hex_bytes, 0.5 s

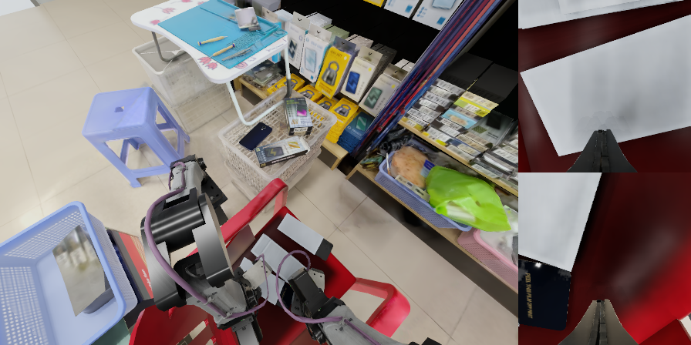R 140 732 -79, -4 100 3, 95 5 -30, 0. L -44 727 -25, 9 98 18, 69 7 -72, 0. Camera 1044, 0 88 47, 100 0 0

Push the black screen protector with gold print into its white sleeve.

8117CA8B37DB7D2801FFF7977B388A84E81E7FCFFF
